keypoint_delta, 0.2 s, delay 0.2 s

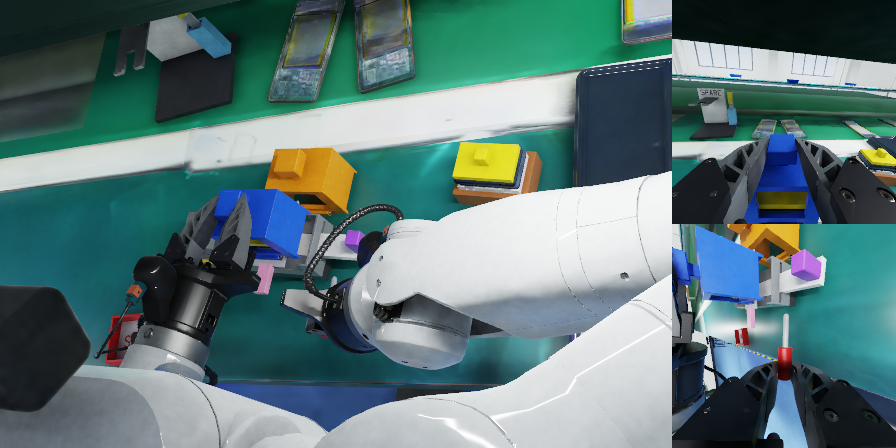R -376 731 240, -70 69 17, 68 72 -16, 15. L -460 658 375, 24 16 96, 97 -7 -23, 30. Camera 817, -41 82 41, 89 45 0

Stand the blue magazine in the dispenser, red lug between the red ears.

R500500500510511498490489502 L500508500471503507529499493
